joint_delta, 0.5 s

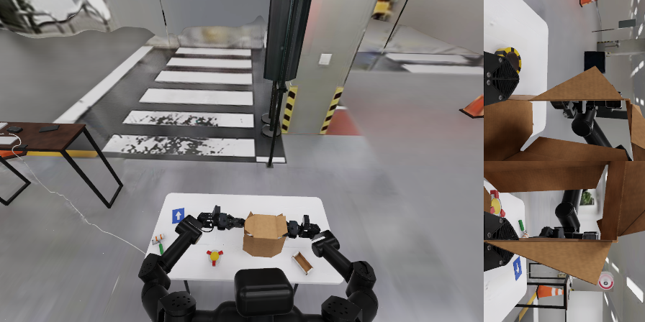R joints -45 -47 71 -69 -65 -29 63, 471 -94 254, 7 100 0, 100 -7 0, 4. L joints -42 41 -52 -78 42 -3 -57, 497 35 237, 8 -97 -23, -100 -8 -1, 0. Camera -52 58 1299, 70 1 -71, 3 -100 2

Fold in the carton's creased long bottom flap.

R500500500500500500499496 L557544489371498521583500
